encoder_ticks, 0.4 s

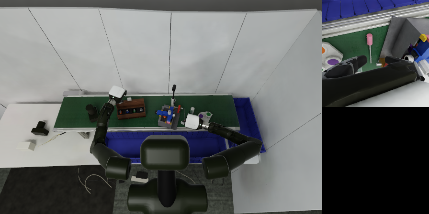R joints -31 -58 65 -9 -77 -3 -22, 383 -158 119, 49 17 -85, 8 97 24, 33, tips -6 121 172, -8 173 177, -15 118 112, -34 121 109, -54 124 107. L joints -29 37 -10 15 60 -13 -15, 565 304 177, 31 -9 -95, 85 -41 31, 41, tips 6 122 170, 8 183 172, 20 125 109, 38 127 108, 58 129 106. Camera -161 9 1270, 51 2 -86, -1 -100 -2
1695,1385,2787,1947,1170,2015,1800,33,-6,121,172,-8,173,177,-15,118,112,-34,121,109,-54,124,107,1715,2470,1930,2224,2732,1896,1872,41,6,122,170,8,183,172,20,125,109,38,127,108,58,129,106

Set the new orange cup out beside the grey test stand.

1694,1384,2790,1946,1170,2017,1798,40,-6,121,172,-8,172,177,-15,118,112,-34,121,109,-54,124,107,1709,2569,1789,2235,2765,1844,1955,31,6,124,169,8,179,172,20,125,109,38,127,108,58,129,106
